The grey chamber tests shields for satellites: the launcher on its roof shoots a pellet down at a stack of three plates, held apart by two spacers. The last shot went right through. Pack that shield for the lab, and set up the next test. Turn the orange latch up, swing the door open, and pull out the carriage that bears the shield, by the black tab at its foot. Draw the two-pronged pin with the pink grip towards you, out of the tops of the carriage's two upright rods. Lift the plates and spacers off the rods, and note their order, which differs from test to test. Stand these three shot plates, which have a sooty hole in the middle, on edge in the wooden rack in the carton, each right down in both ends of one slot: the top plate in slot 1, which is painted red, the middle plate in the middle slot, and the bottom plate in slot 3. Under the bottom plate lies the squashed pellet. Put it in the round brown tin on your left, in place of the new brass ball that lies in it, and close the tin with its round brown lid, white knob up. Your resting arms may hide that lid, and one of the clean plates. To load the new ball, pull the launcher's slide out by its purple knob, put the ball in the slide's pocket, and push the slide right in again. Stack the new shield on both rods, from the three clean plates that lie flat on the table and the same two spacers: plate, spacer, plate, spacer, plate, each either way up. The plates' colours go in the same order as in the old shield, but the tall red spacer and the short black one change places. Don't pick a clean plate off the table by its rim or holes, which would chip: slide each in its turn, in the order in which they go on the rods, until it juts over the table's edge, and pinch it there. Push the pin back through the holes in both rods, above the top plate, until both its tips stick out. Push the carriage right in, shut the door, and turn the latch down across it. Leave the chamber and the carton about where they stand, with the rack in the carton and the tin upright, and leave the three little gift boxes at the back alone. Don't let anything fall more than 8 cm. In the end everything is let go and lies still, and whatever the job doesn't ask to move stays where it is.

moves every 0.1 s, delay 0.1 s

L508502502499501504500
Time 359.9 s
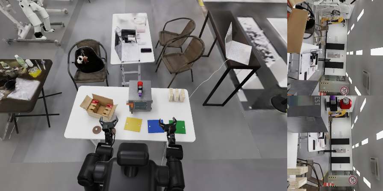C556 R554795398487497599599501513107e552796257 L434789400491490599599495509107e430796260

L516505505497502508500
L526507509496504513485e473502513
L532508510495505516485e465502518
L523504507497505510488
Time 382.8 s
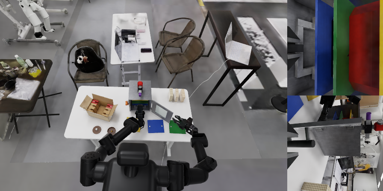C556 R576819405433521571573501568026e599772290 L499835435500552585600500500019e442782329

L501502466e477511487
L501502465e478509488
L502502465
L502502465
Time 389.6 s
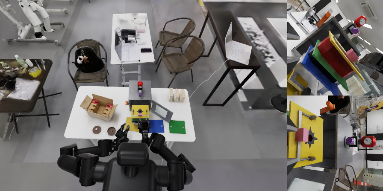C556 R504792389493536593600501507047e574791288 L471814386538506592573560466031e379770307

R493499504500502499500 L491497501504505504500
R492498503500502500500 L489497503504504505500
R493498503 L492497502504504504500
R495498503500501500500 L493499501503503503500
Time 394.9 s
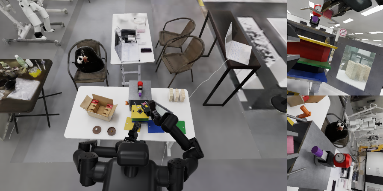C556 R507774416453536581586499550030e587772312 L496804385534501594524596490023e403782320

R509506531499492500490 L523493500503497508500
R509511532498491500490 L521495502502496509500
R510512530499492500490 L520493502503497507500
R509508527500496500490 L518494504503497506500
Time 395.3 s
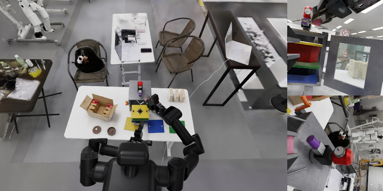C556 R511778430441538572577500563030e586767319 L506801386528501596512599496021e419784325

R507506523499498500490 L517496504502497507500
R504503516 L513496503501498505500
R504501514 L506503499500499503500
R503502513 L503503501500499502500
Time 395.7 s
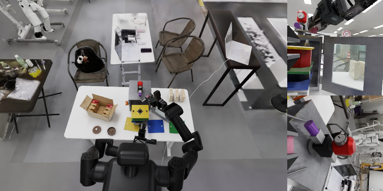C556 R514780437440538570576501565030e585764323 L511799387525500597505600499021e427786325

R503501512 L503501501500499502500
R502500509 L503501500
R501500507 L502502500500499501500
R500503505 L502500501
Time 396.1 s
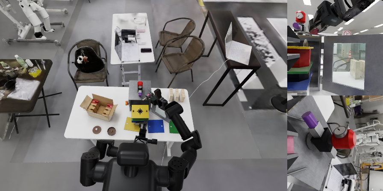C556 R515781441440538570576501565030e583763325 L512800388524500597503600500021e429787324

R500505504 L503500502500499502500
R500506503 L502500502
R500503502500500500519 L502502501500499501500
R499501501500499500519 L502501501
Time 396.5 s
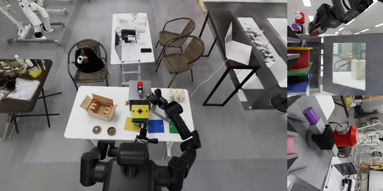C556 R515783442440538570576501565031e582763325 L513799389523500597500600500021e431787323

R499500500500499500514
Le502504494
Le501504494
L499503499
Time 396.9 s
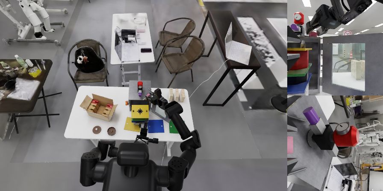C556 R515783442440538570576501565047e582763326 L513799389523500597500600500021e431788322

hold
hold
hold
hold
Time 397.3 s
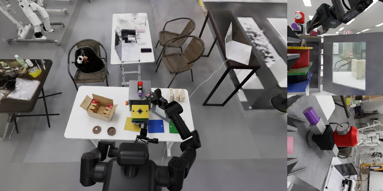C556 R515783442440538570576501565047e582763326 L513799389522500597500600500021e431788322

hold
hold
hold
R506495494 L501500506500497501500
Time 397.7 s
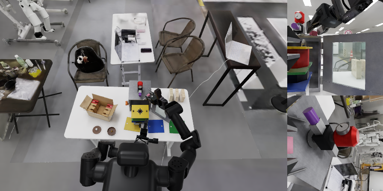C556 R515783442440538570576501565047e582763325 L513800389522500597500600500021e432788321

R511490488 L501499512500495501500
R516489486 L501497516501494500500
R515490485 L500499517501494500500e516505491
R510495491 L500500515500494500500e516506488
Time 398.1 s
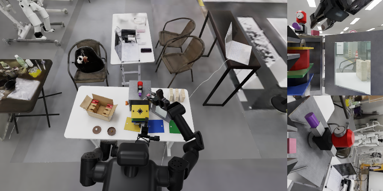C556 R519779438439538570576501565047e586763322 L514799394516499599500600501021e437788321

R505500497 L499504513499494500500
R501503499 L500501508500497500479
R501502500 L499500502500499500479
L499500500500500500490
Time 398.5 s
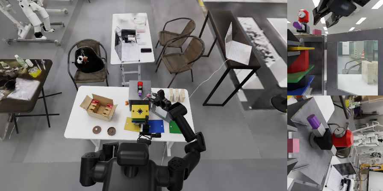C556 R520778436439538570576500565047e589762321 L514799398510500599500600501008e441789319

hold
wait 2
L500493500
L500487500
L500483500e500499501
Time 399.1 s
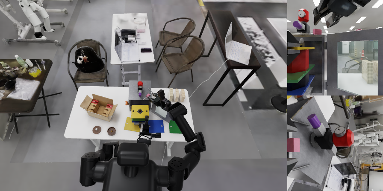C556 R521778436440538570576501565047e589762321 L514798398510501599500600499005e441789319

L500488501e501503494
L499496500
L499494500
L500490500
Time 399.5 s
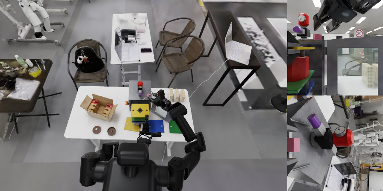C556 R521778436440538570576501565047e589762321 L514794398510500599499600500005e441789319

L500490501e501503494
L500490501e501506490
L498497500
L499497500
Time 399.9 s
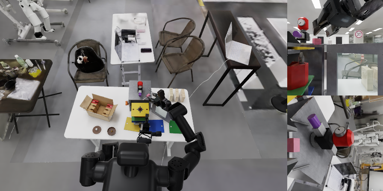C556 R521778436440538570576501565047e589762321 L514791398510500599499600500005e441790318

L500497500
L501497500
L501498500
hold
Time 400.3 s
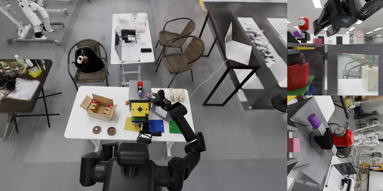C556 R521778436440538570576501565047e589762321 L514790398510500599499600500005e440789319

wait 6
L491492499497500501496
L483483498494501502496
L477476501494503502496
L474476501493503503496e466494509
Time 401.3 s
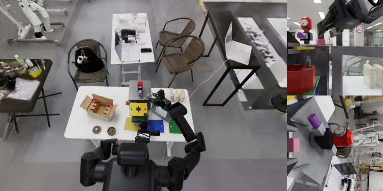C556 R521778436440538570576501565047e589762321 L510786397511507599498600493005e436786324

L474478502493502503496e469500497
R499501494500503500500 L469484504490500501496
R497502489499505500500 L468483506490500501496
R496504486498504500500 L467478508491501502496e468493499
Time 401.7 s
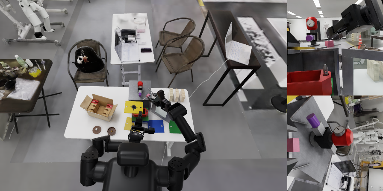C556 R520778435442538572578501563047e589763320 L499779398514521597493598480005e423784327

R498502491 L480485505495501501496e481501492
R497502487499505499500 L477490506494500500496
R496504481498509499500 L472492507490501502496
R492505476497509499500 L465482511491500502496
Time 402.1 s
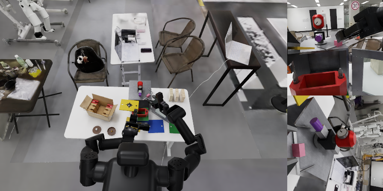C556 R519779430449540576583501556047e589766317 L489774400515532593490595469005e414781327

R494504485498505500500 L479487507495500501496
R494504485499504500500 L478489507494500501496e482490500
R497506482498509499500 L472493508489501501496e476486500
R493508477497509499500 L463486512490500501496
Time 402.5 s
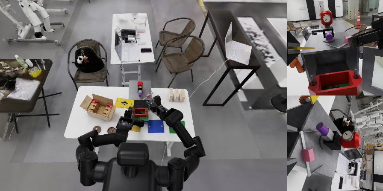C556 R518780424458543580589501546047e588770314 L480770404515544588487590457005e405775330

R494505486498505500500 L478489508495500501496
R496506487498506500500 L478491508494500501496
R498508484498509499500 L472497509488502501496
R494510481497508500500 L465489513490500501496
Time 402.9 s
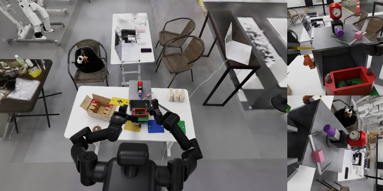C556 R516782418469546583594502535047e584775311 L470768407516557581484582445005e396768331

R495510482497509500500e482519489 L466492512490500502496
R495511482497510499500e479520488 L464498512487501502496
R495509485498507500500 L470498510490500501496
R496509487498506500500 L471500511490500501496
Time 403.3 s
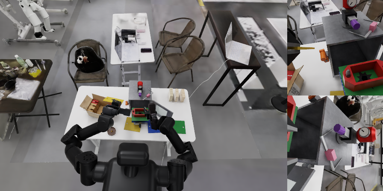C556 R515786411481550585598501521047e577782307 L457767412515570570481571432005e388760330

R498510487498509500500 L469507510485502502496
R495507490498505500500 L473502509490500502496
R495507491498504500500 L475504510490500501496
R499508491498507500500 L473512510485501501496
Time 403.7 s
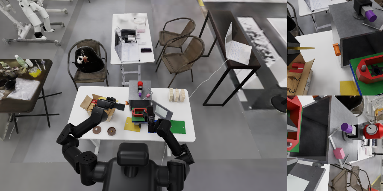C556 R514789407490552585599501511047e572786305 L447770416515582556477558422005e384756330

R497507492498504500500 L476506510490499501496
R497505495499502500500 L479507512490500501496
R499503498500503500500 L475513514486502501496
R498504498 L479509512490501501496e500485509
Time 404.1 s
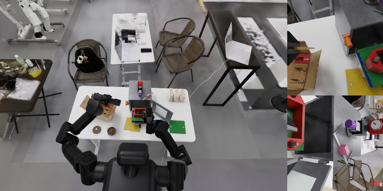C556 R514791405496553584600501505047e569788303 L438775420514591540475542413005e384752333

R498503498499501500500 L481510513489501501496e504484512
R499503498499502500500 L478514516487502502496
R499503499e503498502 L481512515489500501496
R500503499e506497502 L486511511490501500496
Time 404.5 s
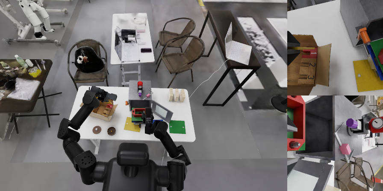C556 R513792404498554584600501502047e568788303 L430780426512596524472526408005e388747338

R501502500 L489511510491501500496
L490510510492500500496e512485514
R500501500500501500500 L493508508493501500496e510484512
L491505506495501501496
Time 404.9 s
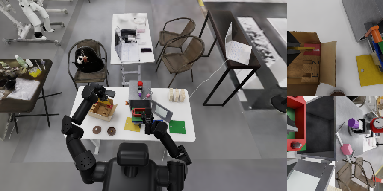C556 R513793404498554584600501502047e569788303 L426785430512599511470515406005e393743343

L495505504496500501496
L497505503496500500496
R500501499 L498505503496501500496
L497505503496500500496
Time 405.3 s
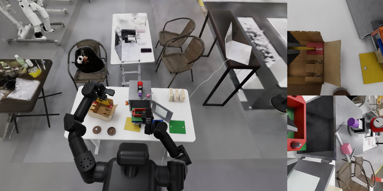C556 R513793404498554584600501501047e569788303 L424787433511599506469509405005e398740347

L497504503496500500496e510489508
L498503501e505490505
L497500501
Re503498503
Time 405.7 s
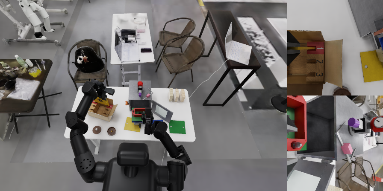C556 R513793404498554584600501501047e569788303 L423789434511599502469505405005e401737349

Re503497503
hold
hold
hold
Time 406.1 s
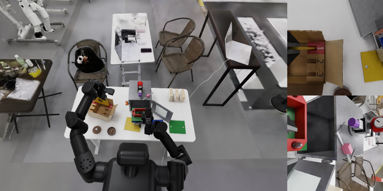C556 R513793404499554584600501501047e569788303 L423789434511599502469505405005e401737349

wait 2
L500505500
L500510501500501499496
L500515500
L500516499
L500521500
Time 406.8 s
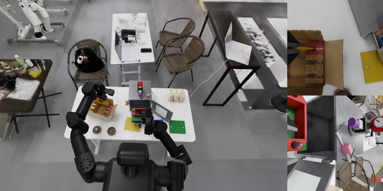C556 R513793404499554584600501501047e570788303 L423792434512599502468506405005e402738350

L500525500
L501528500
L501525500
L501517500
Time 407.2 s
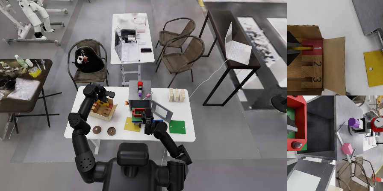C556 R513793404499554584600501501047e570787303 L423802434512599501468505405005e405741350

L500514500
L500514500
L500514500
L500511500
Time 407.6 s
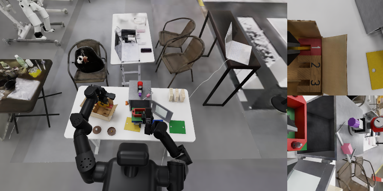C556 R513793404499554584600501501047e570787303 L423807434512599501468505405005e407742350

L500509499
L501509499
L500511499
L500512499
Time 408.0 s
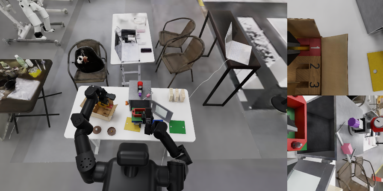C556 R513793404499554584600501501047e570787303 L423809435512599502468506405005e408743351

L500512499
L500509498
L500505498
L500504498
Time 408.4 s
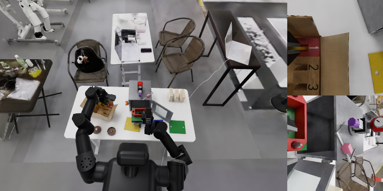C556 R513793404499554584600501501047e570787303 L423812435512599502468506405005e410743351

L499504498
L499504498
L499504498
L500503498
L500503498
L499503499
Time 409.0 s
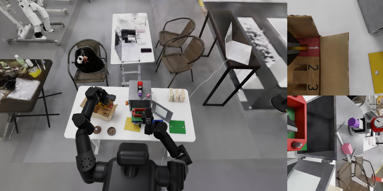C556 R513793404499554584600501501047e570787303 L423812435512599502468506405005e410744351

L499502499
L499502499
L499501499
hold
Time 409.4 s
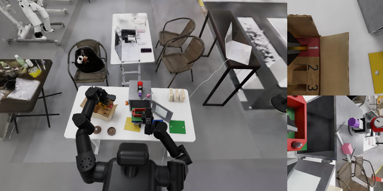C556 R513793404499554584600501501047e570787303 L423812435512599502468506405005e410744351

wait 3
R500506507
R500513513
R500515515 L499501499500500501514
R499515515 L500501499500500501511
R498514515 L500500500500500500508
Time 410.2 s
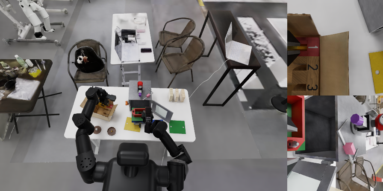C556 R514798409499554584600501501047e569787305 L423813434511599501468505405011e410744351

R498514514 L500496503
R499508508499500499460 L501496503
R499502502499500499460 L502497502
R498499500500500500465 L502498501
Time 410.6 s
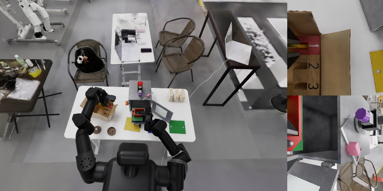C556 R513802413499555584600500501031e568786306 L423813434511599501468505405015e410744351

R500499500500500500474
R500499500500500500474
R500500500500500500474
R500489500 L498490500
R500479500 L497479499
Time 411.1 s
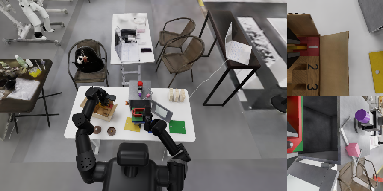C556 R513802413499555583600500501027e568786307 L423812434511599501468505405015e409744351

R500470502 L497473501
R500469502 L498473501
R500471502 L499484501
R500476502e503492511 L500494501
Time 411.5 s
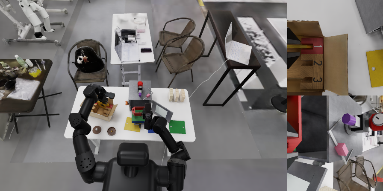C556 R513792413499556583600500501027e567785310 L422803434511599501468505405015e405741350

R500481502e505492510
R501487502
R500489501
R500489501
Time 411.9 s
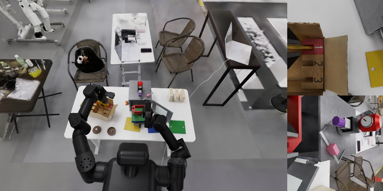C556 R513786413499555583600500501027e568783314 L422802434512599502468505405015e405741350

R499489501
R500490500
R500490500
R500491501
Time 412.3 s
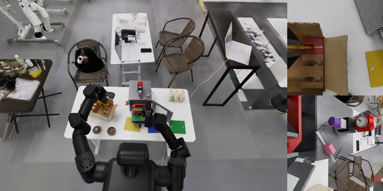C556 R513783413499555583600500501027e567782315 L422802434512599502468505405015e405741350

R499493501
R499495500e505496503
R499497500e505497502
R501498501
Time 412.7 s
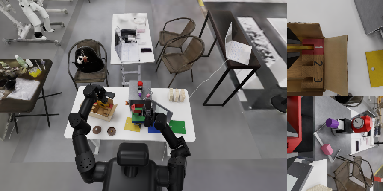C556 R513781413499555583600500501027e568781316 L422802434511599502468505405015e404741350

hold
hold
R510494505500500501490 L509498494504500499500
R519490510 L519495487508500498500
R529486515501502502490 L526495481510501497500
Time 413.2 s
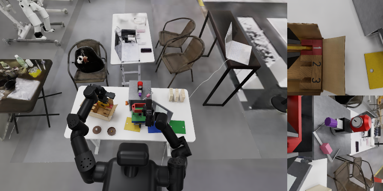C556 R515780414498555583600501502027e569780317 L424801433512599506469509405015e400743347

R531485516 L530495479512501496500
R531486515500501502490 L529495479512501496500
R530488516499501502490 L528496479511502497500
R531490517499502502490 L528496480511501497500
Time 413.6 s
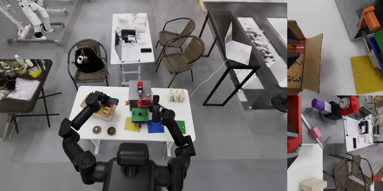C556 R527775419497555583600504501027e576775318 L435799425518596522470527408015e386748337

R533489518 L529497479511501497500
R520493510 L518499486507501498500
R521496511500501501490 L518500487507501498500
R525498515 L522498485510500497500
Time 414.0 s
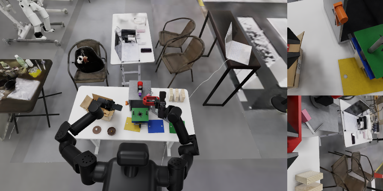C556 R537772425497556583600506499027e580771319 L444797418522591535471540413015e381751331

R536496520500502501490 L530500478511501496500
R521497512 L518501486507500498500
R520501511500501501490 L518503486506501498500
R524505515 L523502485510500497500
